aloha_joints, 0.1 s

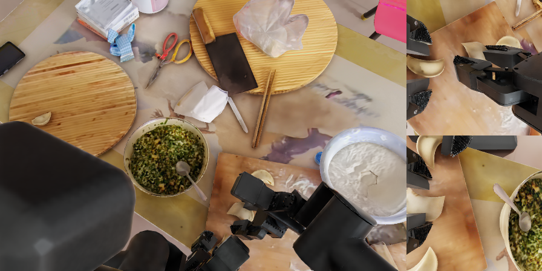R joints -20 -64 57 -121 -16 38 32, 295 -170 45, 8 46 -88, 99 -16 0, 34. L joints -6 6 -71 -105 49 49 72, 209 -145 47, 57 -16 -81, -49 -86 -17, 35. Camera 52 -149 995, 40 11 -91, 28 -96 0
[-0.098, 0.107, -1.241, -1.830, 0.848, 0.852, 1.253, 0.42, -0.353, -1.114, 1.001, -2.106, -0.284, 0.665, 0.563, 0.41]

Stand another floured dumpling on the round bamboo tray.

[-0.097, 0.108, -1.243, -1.828, 0.846, 0.849, 1.252, 0.36, -0.348, -1.115, 1.000, -2.097, -0.286, 0.646, 0.561, 0.36]
